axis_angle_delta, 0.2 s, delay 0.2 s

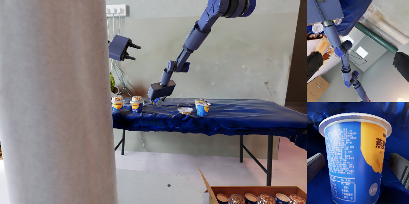R 596 -42 33, 59 32 -74, 62 -77 16, 78. L 538 75 319, 6 -96 -28, 63 -18 75, 81. Camera -411 -202 217, 97 18 -18, 18 -98 0

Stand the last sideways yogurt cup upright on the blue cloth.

right position: 0.4 0.3 -0.5; rotation: 0.68 -0.72 -0.12 0.4; gripper: 7.8
left position: 0.0 0.0 0.0; gripper: 8.2
